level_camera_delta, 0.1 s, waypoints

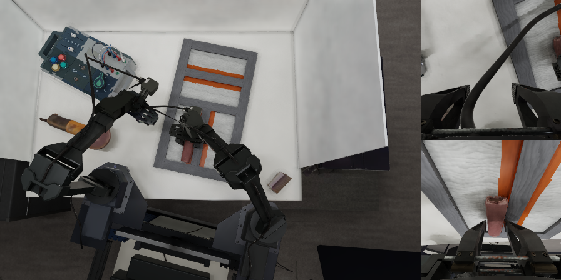R -88 1166 164, -9 94 -32, 98 2 -22, 38. L -252 1048 256, -1 100 -1, 84 0 -54, 56. Camera 1202, 0 99 16, 100 0 0

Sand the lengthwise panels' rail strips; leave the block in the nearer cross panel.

R510500519499499500462 L500500500500500500501
